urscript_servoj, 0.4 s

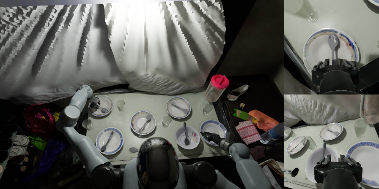R joints -152 36 90 123 77 -28 -19, 313 -394 148, 65 35 -68, 18 -93 -31, 31. L joints 151 49 -66 -52 -19 -28 43, 620 412 34, 14 -10 -98, -82 54 -18, 33. Camera -107 46 1352, 54 -1 -84, -4 -100 -1
servoj([-2.6546, 0.6278, 1.5795, 2.1494, 1.3375, -0.4944, -0.3315]) # right
rq_move(177) # right
servoj([2.6318, 0.8600, -1.1566, -0.9114, -0.3278, -0.4823, 0.7535]) # left
rq_move(173) # left

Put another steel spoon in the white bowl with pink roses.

servoj([-2.6667, 0.5811, 1.5979, 1.9156, 1.2770, -0.4395, -0.5200]) # right
rq_move(165) # right
servoj([2.6323, 0.8656, -1.1579, -0.9100, -0.3234, -0.4807, 0.7484]) # left
rq_move(255) # left
